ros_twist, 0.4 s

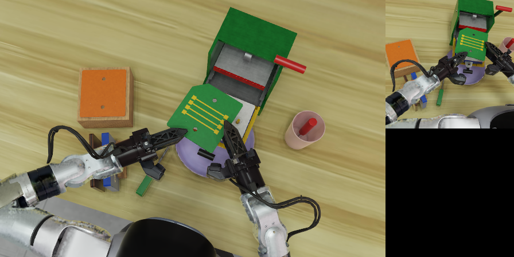R 291 -17 216, 77 64 0, -1 0 -100, 25. L 255 63 215, 63 -78 0, 0 0 100, 3. Camera 73 -18 978, 25 8 -97, 31 -95 0

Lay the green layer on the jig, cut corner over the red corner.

right_twist: {linear: {x: 0.001, y: 0.001, z: 0.001}, angular: {x: 0.00, y: 0.00, z: 0.00}}
right_gripper: {position: 0.023}
left_twist: {linear: {x: 0.000, y: 0.000, z: 0.000}, angular: {x: 0.00, y: 0.00, z: 0.00}}
left_gripper: {position: 0.000}
